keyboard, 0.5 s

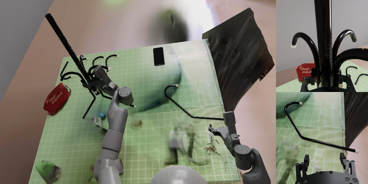R 215 1074 466, -14 56 82, 99 1 16, 70. L -430 848 686, -85 -1 53, 53 0 85, 47. Camera 1206, -15 82 55, 98 18 0

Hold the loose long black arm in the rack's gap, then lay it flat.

L> r1 w1 i1 z23
